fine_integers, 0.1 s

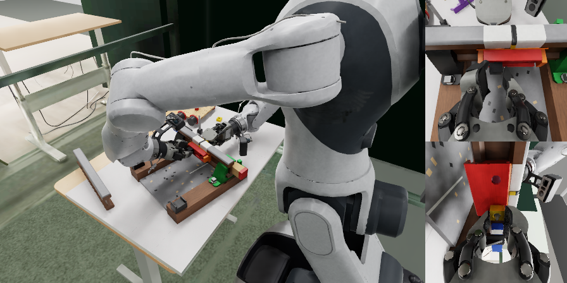R 352 -5 93, 26 96 -2, 1 2 100, 22. L 374 84 93, -23 -83 -51, -96 27 0, 20. Camera -114 660 698, 44 -67 -60, -83 -55 0
35171,-544,9278,2823,21049,20558,2194,37425,8358,9307,13352,-17522,7623,1979

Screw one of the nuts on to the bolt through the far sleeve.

35171,-544,9275,2784,21033,20547,0,37428,8357,9320,13355,-17525,7621,0
